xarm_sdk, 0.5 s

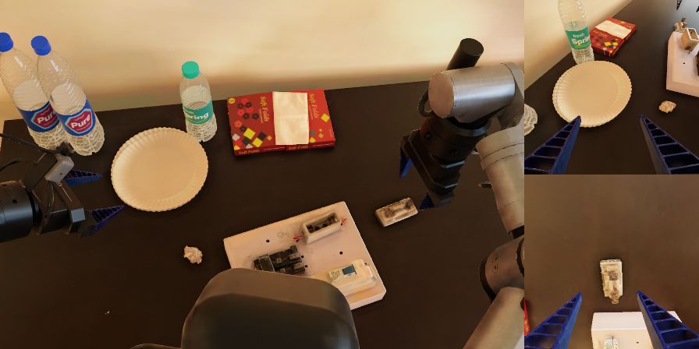R 479 -243 78, -2 4 -100, -88 -47 0, 71. L 372 294 132, 60 -60 -53, -70 -71 2, 77. Camera -41 -34 994, 49 7 -87, 14 -99 0
right.set_servo_cartesian([478.9, -243.1, 78.0, -179.8, 2.6, -61.9])
right.set_gripper_position(587)
left.set_servo_cartesian([372.0, 294.1, 131.6, 178.3, -57.9, -43.0])
left.set_gripper_position(630)

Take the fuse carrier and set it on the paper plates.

right.set_servo_cartesian([481.0, -250.9, 68.2, -179.8, 2.2, -60.3])
right.set_gripper_position(595)
left.set_servo_cartesian([372.1, 294.1, 131.6, 178.3, -57.9, -43.1])
left.set_gripper_position(623)
